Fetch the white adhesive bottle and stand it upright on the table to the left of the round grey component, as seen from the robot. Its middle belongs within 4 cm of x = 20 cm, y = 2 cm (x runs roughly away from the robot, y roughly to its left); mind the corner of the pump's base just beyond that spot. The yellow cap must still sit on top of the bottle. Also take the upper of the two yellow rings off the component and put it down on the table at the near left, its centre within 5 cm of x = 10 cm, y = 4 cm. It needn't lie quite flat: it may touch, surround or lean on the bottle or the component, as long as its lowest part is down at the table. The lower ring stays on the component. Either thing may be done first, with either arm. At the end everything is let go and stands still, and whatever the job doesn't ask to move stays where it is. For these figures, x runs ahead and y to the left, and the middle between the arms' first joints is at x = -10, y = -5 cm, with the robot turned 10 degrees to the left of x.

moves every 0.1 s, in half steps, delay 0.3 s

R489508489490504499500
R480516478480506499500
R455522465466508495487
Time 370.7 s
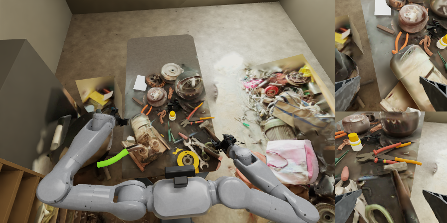C561 R571791367470559575593502536082e623725254 L424759383510582556598501480083e389696274

R445530454454512495487
R431530451452510494483
R431532451450510492489
R430534449448508492484
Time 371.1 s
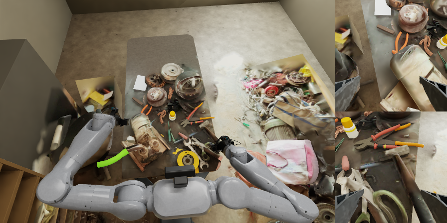C561 R567796361477574563596507527074e624724260 L424759383510582556598501480083e389696274

R433532451449508490489
R441536454451508490485
R445540456453506490490
R459550463467504491491
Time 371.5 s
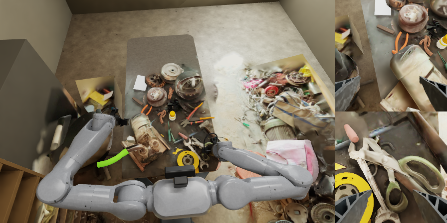C561 R554804349485594531599512511053e625717288 L424759383510582556598501480083e389696274

R466556473478502494495
R480552478488500497500
R491544491
R496524494
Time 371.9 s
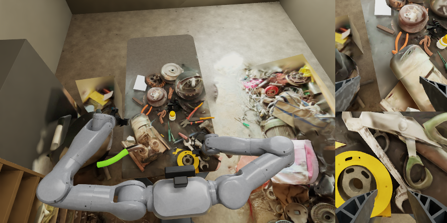C561 R544812341490599504600510501038e615709314 L424759383510582556598501480083e389696274

R500508494
hold
hold
R500506498
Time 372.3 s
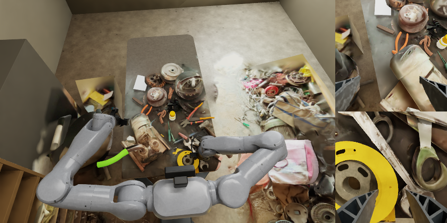C561 R542819339491600500600509501037e610711321 L424759383510582556598501480083e389696274

R500510496
R501512492
R500512494
R500508494498500502500
R500508498
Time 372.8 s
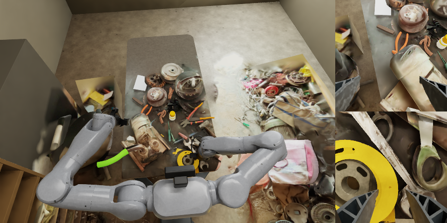C561 R542820338491600501600509501037e610711321 L424759383510582556598501480083e389696274

R502510500
R502510500
R500510498
R500500500
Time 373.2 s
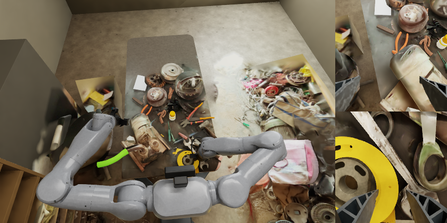C561 R542822337491600500600509501037e610712321 L424759383510582556598501480083e389696274

R500500500
R500498500
hold
R496500500500500500476
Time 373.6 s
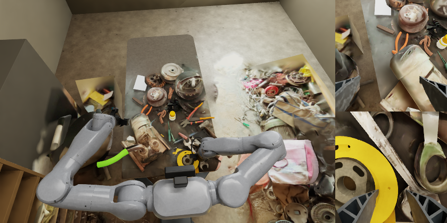C561 R542822337490600500600510501037e610712322 L424759383510582556598501480083e389696274

R492502499500500500476
R496502500500500500487
R498502498500500500491
R500502498500500500491
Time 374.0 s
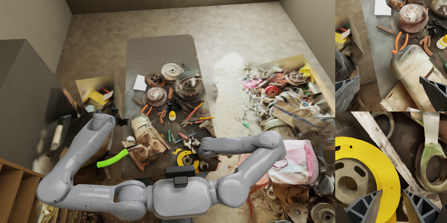C561 R541822338490600500600510501024e610712322 L424759383510582556598501480083e389696274

R500502498500500500491
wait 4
R492482495
R486462493
R443464482
R410476471
R385490453
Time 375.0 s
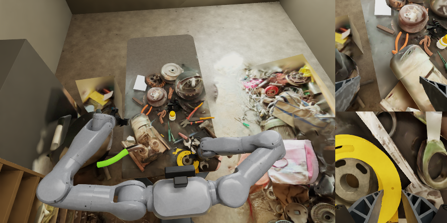C561 R540820336491600499600509500023e608712323 L424759383510582556598501480083e389696274

R377498449498496500490
R380506447
R385510449e400570549
R415532460e426580527
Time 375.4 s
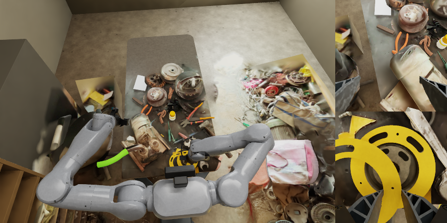C561 R523816331491600501600509498023e597713332 L424759383510582556598501480083e389696274

R438552465
R471552480
R487540489
R498522496500502500515e503532492
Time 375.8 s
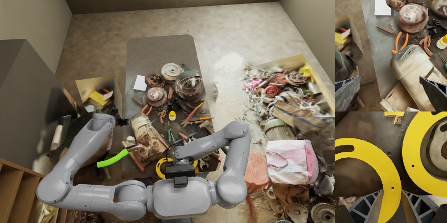C561 R503820324491600501600509499023e580724342 L424759383510582556598501480083e389696274

R500508498500502500515e511526491
R500502496498502500510
hold
hold
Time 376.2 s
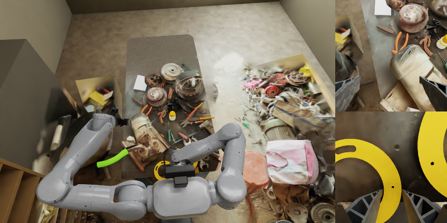C561 R501826322491600501600509500030e576731342 L424759383510582556598501480083e389696274

hold
R504480504504498500500
R507458509508496501500
R515432535514494501500
R526418558518492501500
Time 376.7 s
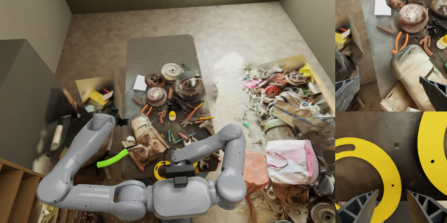C561 R501826322491600500600509499036e577731341 L424759383510582556598501480083e389696274

R533432591522492502508e557448482
R536452611524492502508e560458476
R535470621522492502511
R529480626522492500507
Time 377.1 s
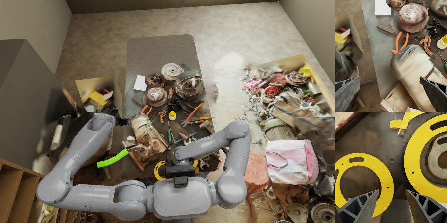C561 R505813330490599509599509506038e583723341 L424759383510582556598501480083e389696274

R522488630522494500509
R510490629522492500507
R502492629522492500510
R495492628522492500507
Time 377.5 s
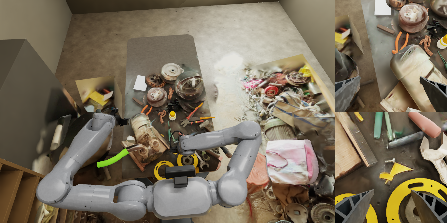C561 R510808353488596524598509516051e591717337 L424759383510582556598501480083e389696274

R487494625522492500509
R483496623522490500507
R479498615520490499509
R480502609518492499506
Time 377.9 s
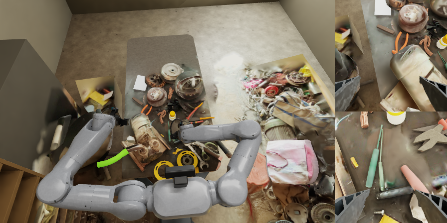C561 R510806380485592538597506523063e589715338 L424759383510582556598501480083e389696274

R479502591516492499507
R485502573512494499500
R486502551508496499500
R489502537506496500500
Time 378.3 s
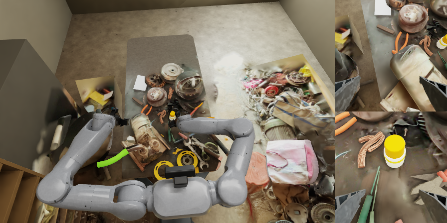C561 R506805403482585550595502530074e582716341 L424759383510582556598501480083e389696274

R493502516
R500502504
hold
hold
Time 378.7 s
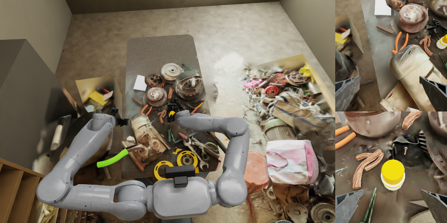C561 R504805414480582554594501533077e577717343 L424759383510582556598501480083e389696274

R493520512
R488538523
R486556531500500498496
R483564535
R484554527500500498487
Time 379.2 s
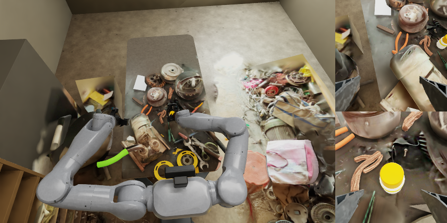C561 R504807416480582554594501533077e575719344 L424759383510582556598501480083e389696274

R487540517500500498489
R491520507500498498467
R496508502500498498472
R498500500500500500485
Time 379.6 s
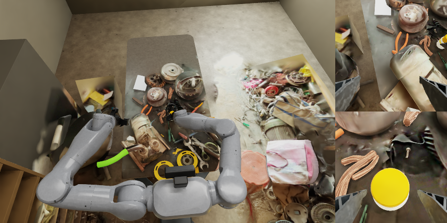C561 R501818422481582555594500533066e568725345 L424759383510582556598501480083e389696274

R498500500500500500489
R498500498500500500489
R498500498500500500489
R498482500
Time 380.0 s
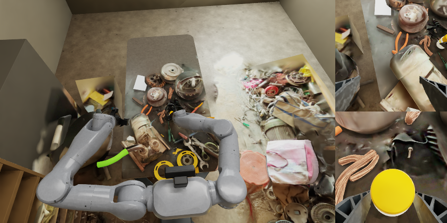C561 R501819423482582555594499533048e566726345 L424759383510582556598501480083e389696274

R498464500
R503430490
R508408479502498500490
R512428441502486502490
R519456407502478502490
R529486384500476500490
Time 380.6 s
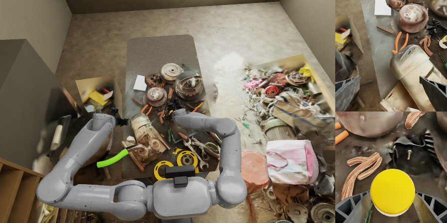C561 R501811420482582554594499534048e570722345 L424759383510582556598501480083e389696274

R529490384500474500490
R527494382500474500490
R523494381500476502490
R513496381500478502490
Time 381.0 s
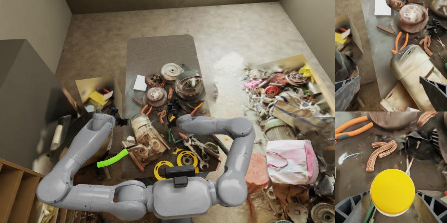C561 R503804400473582550587499549048e584714341 L424759383510582556598501480083e389696274

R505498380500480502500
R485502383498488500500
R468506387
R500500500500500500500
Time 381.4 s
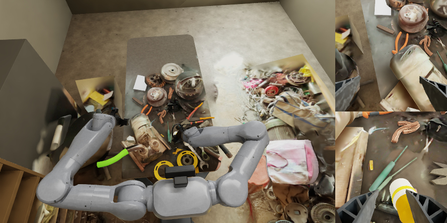C561 R506804376464582545577499564036e595712334 L424759383510582556598501480083e389696274

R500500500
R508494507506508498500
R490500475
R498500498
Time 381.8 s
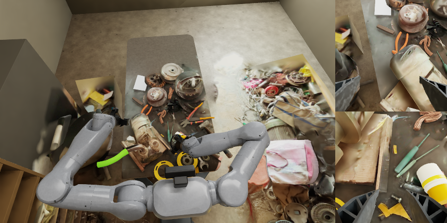C561 R504804363463582543575499566036e596713334 L424759383510582556598501480083e389696274

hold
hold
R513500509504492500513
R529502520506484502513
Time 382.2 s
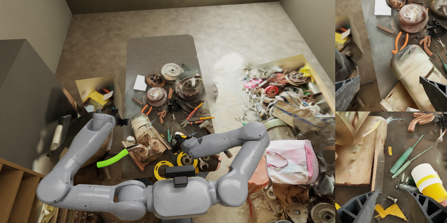C561 R504804362464582545576498565036e596713334 L424759383510582556598501480083e389696274

R557508538510480501525
R573510550514476501519
R573514548512478501510
R567516543510482499500
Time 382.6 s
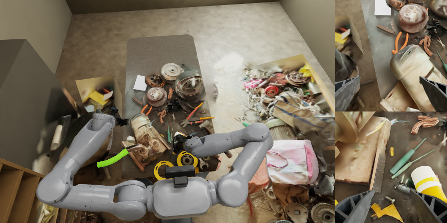C561 R506805364458580543569497572052e600712331 L424759383510582556598501480083e389696274

R550512534508486501500
R536508525506490500500
R521504516
R509500509
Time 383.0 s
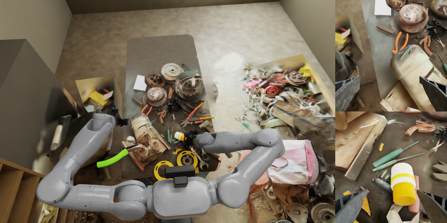C561 R518807371449576541555492583066e608710324 L424759383510582556598501480083e389696274

R502498504
hold
hold
hold
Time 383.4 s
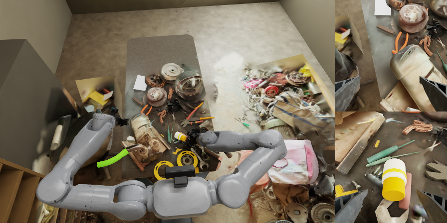C561 R521808374448575541552490585066e609710322 L424759383510582556598501480083e389696274

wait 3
R489518509
R478534520500502500500
R466552522498502498500
R458558523
R465548517498500498494
R473536512498500498494
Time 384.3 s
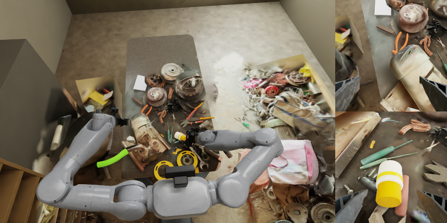C561 R519812378449575542554489584066e605712326 L424759383510582556598501480083e389696274

R484520503498500500472
R490508497498500500474
R496502496500500500486
R498502496500498500489
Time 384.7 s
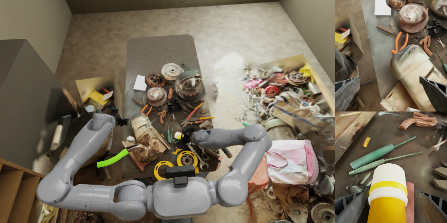C561 R514820382450575542554489583056e598716333 L424759383510582556598501480083e389696274

R496502496500498500489
R498502498500500500489
hold
R498502496
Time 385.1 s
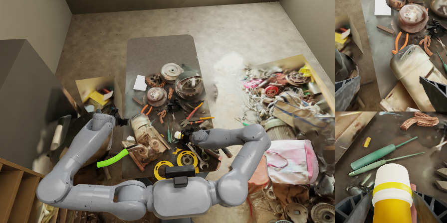C561 R513820382450575542554490583048e597717333 L424759383510582556598501480083e389696274

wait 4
R502478496
R504454496
R506438500509486493490
R506434500519470485490
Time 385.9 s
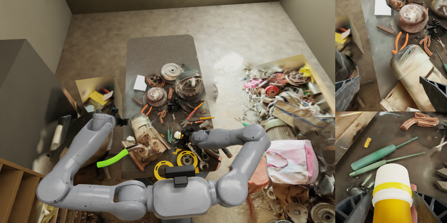C561 R513820381450576542554490583048e597716333 L424759383510582556598501480083e389696274

R501442492526458478490
R497450488530452472490
R491466485530448470490
R489478485530446470490
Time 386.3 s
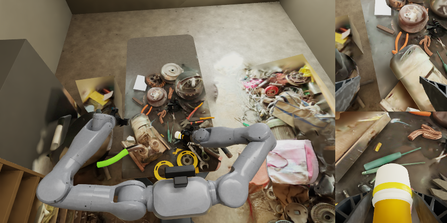C561 R513811378450577539539480590048e599709331 L424759383510582556598501480083e389696274

R489488483530446470490
R489490483528446470490
R487492483528446470490e461462511
R487490485530446470490e459464511
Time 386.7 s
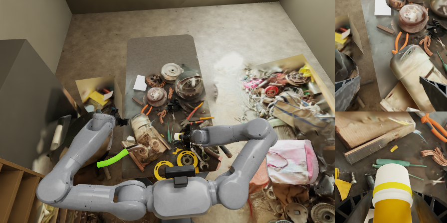C561 R512806374452579537496456590048e595699332 L424759383510582556598501480083e389696274

R487492481530448470490
R489494481530446470490
R487494481528446470490
R489494483528446468490
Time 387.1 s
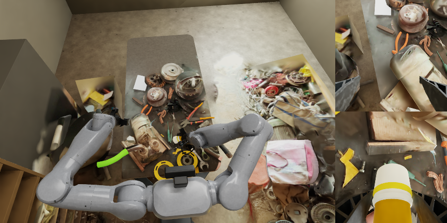C561 R510805370455582535453445569048e587692335 L424759383510582556598501480083e389696274

R487494483530446468490
R487496483530446468490
R482498473528444470490
R478496466530444470490
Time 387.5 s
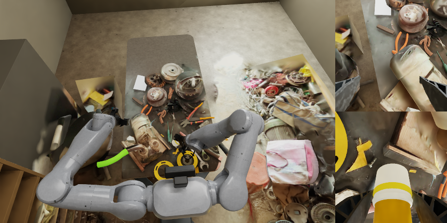C561 R508805365460584536421448532048e573683336 L424759383510582556598501480083e389696274

R473500460530446468490
R469502454528446468490
R467502455526448472490
R471504460526452474490
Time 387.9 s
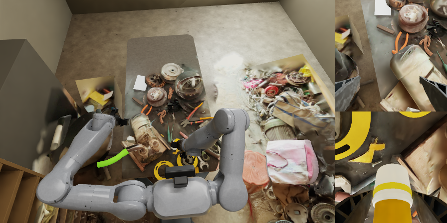C561 R504805359464585539407465488048e556677335 L424759383510582556598501480083e389696274

R476510468522458476490
R478516472518462479490e439514485
R483534483511478489490e471540514
R485554483
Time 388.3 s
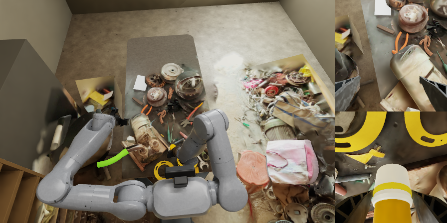C561 R499806351466584542413489452048e535676331 L424759383510582556598501480083e389696274

R491550489
R496538494e510546529
R498518502e518528523
R500506502
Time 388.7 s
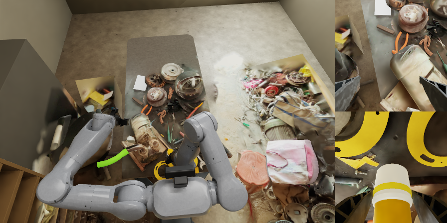C561 R496813347467584543420499441048e527682332 L424759383510582556598501480083e389696274

R498498506
R497496508
R497496508
R498496506
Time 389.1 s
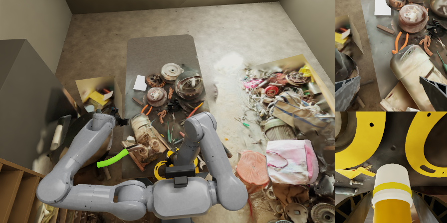C561 R496817346467584543420499440048e528687335 L424759383510582556598501480083e389696274

R498498504
R498498504
hold
hold
hold
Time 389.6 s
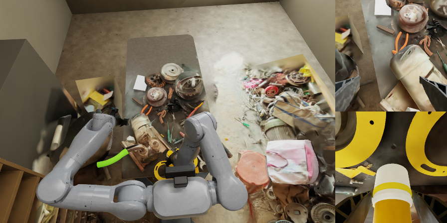C561 R496817346467584543420499440048e528687335 L424759383510582556598501480083e389696274

hold
R500504500502500500490
R500508500
R502512496
R502512496e523522518
R500512498e528524522
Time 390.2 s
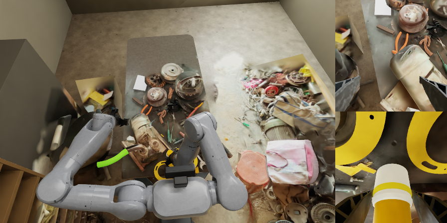C561 R495817347466583544420499441048e529688336 L424759383510582556598501480083e389696274

R500512496
R500510496
R500510496
R502510498e519518513
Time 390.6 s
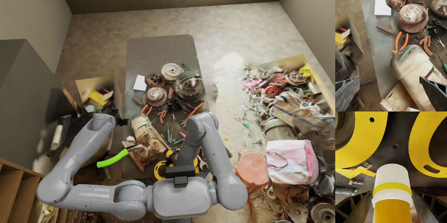C561 R496819347467583544420500440048e531691338 L424759383510582556598501480083e389696274

R502508498e523520516
R502506496
R500500500500500500490
hold
